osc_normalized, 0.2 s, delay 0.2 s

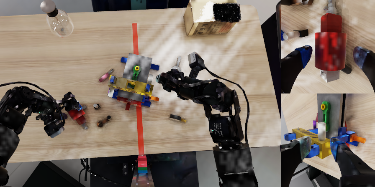R 325 -77 162, 42 59 -69, -21 -68 -71, 28. L 255 235 38, -9 -45 -89, -36 85 -40, 65. Camera 154 1 750, 22 -2 -98, -5 -100 1

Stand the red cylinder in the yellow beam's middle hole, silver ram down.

[0.000, 0.000, 0.000, 0.000, 0.000, 0.000, 0.40, 0.008, -0.008, -0.004, 0.000, 0.000, 0.000, -0.40]
